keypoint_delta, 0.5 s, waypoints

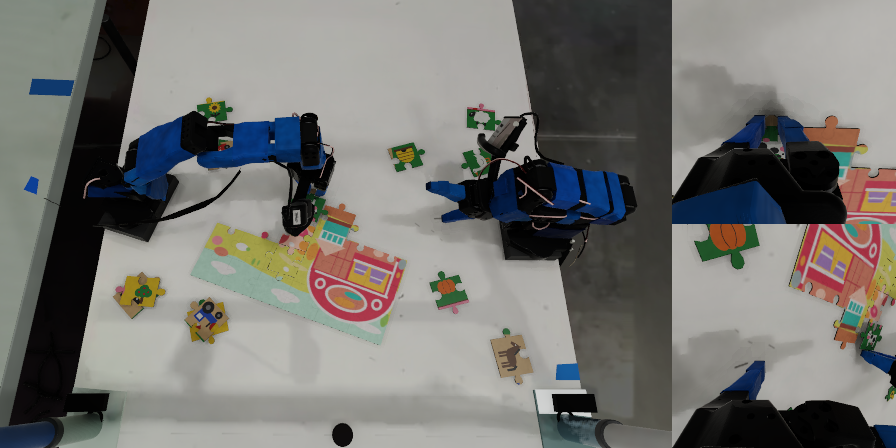R 168 578 245, -58 82 3, -82 -58 -1, 114. L -22 613 302, 1 100 0, 95 -1 -31, 10. Camera 636, 1 93 37, 100 -1 0

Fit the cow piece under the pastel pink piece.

R500500500504503500496497500 L499508497490500501499499499
